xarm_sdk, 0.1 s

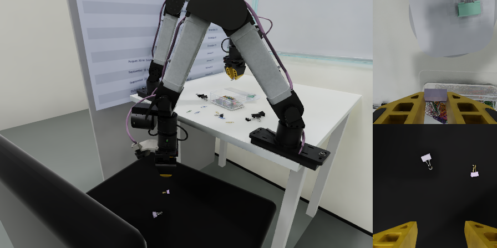R -214 -44 -98, -5 4 -100, 66 75 0, 43. L 276 67 100, 10 1 -99, -10 -100 -2, 18. Camera -556 -500 330, 62 66 -43, 73 -69 0
right.set_servo_cartesian([-213.8, -44.1, -97.7, -179.8, -3.4, 138.5])
right.set_gripper_position(391)
left.set_servo_cartesian([275.9, 66.6, 100.1, -179.1, -5.8, -5.6])
left.set_gripper_position(164)

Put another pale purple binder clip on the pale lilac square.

right.set_servo_cartesian([-234.9, -41.2, -137.7, -179.8, -1.0, 145.7])
right.set_gripper_position(392)
left.set_servo_cartesian([322.2, 59.3, 85.9, -181.6, -5.5, -3.9])
left.set_gripper_position(0)
